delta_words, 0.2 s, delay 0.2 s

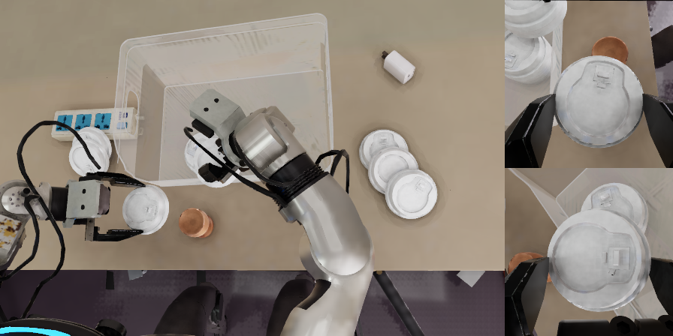R -186 605 193, -61 79 6, 55 37 75, 76. L -319 592 115, 69 72 4, -1 7 -100, 70. Camera 705, -21 94 27, 98 22 0

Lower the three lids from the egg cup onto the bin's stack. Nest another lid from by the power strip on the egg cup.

R right 2 up 2 away 3 tipaway 1 close 5 L right 12 down 19 near 11 tipnear 4 cw 2 tipleft 4 close 4
